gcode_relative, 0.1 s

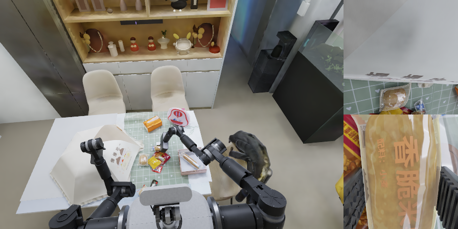R 626 47 33, 7 34 -94, 100 -6 5, 44. L 489 435 251, 31 0 -95, 95 -1 31, 80. Camera -103 -16 1342, 64 -4 -77, -9 -100 -2

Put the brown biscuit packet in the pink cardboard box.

T1 G91 G1 X0.6 Y-0.7 Z1.3 A-0.1 B-0.2 C0.1 S41.4
